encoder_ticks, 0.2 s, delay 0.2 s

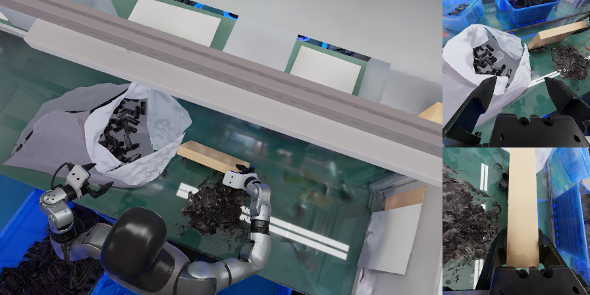R joints -52 -45 30 23 -4 -9 55, 365 -107 109, 38 61 -70, 88 1 48, 32. L joints 14 39 76 -51 -14 77 -84, 159 281 221, 77 -29 -57, -36 -93 -1, 82. Camera 113 -166 1181, 28 13 -95, 39 -92 -1
1455,1540,2395,2314,2006,1949,2670,32,2209,2497,2914,1464,1886,2919,1088,82

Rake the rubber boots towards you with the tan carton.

1362,1547,2354,2390,2065,2075,2767,0,2209,2497,2914,1464,1886,2919,1088,82
